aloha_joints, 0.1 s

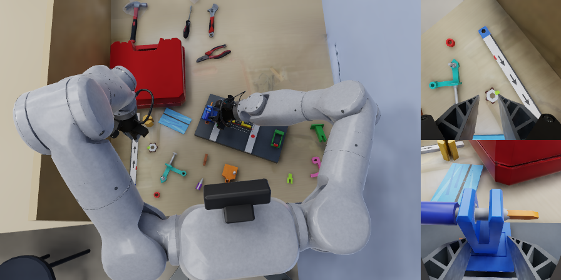R joints -3 -62 -50 -86 87 -7 5, 449 3 42, 31 65 -69, 91 -42 1, 35. L joints -47 -79 94 -102 62 -38 35, 329 275 179, -27 5 -96, 58 80 -12, 21. Camera 22 50 1057, 30 -3 -95, -10 -99 0
[-0.814, -1.378, 1.636, -1.783, 1.088, -0.662, 0.612, 0.25, -0.046, -1.083, -0.865, -1.494, 1.517, -0.122, 0.082, 0.42]

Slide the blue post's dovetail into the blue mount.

[-0.814, -1.378, 1.636, -1.783, 1.088, -0.662, 0.612, 0.26, -0.014, -1.046, -0.874, -1.542, 1.506, -0.116, 0.080, 0.48]
